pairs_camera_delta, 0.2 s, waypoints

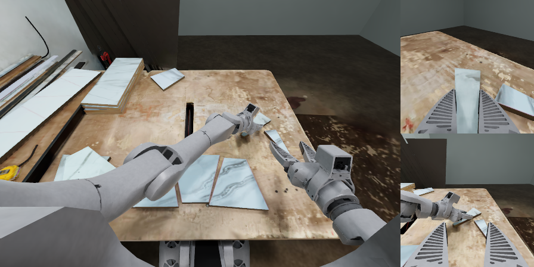R 287 39 536, 2 -46 89, 100 1 -1, 90. L 297 -54 859, 59 -6 80, 70 54 -47, 52. Base. Head 0 48. Camera 635, 0 -66 -75

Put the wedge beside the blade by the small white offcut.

R: rotation rx=+0.1 ry=+0.0 rz=+0.0 grip=+1 | L: position x=+0 y=+0 z=+0 grip=-40 | head pan=+0.0 tilt=-0.1
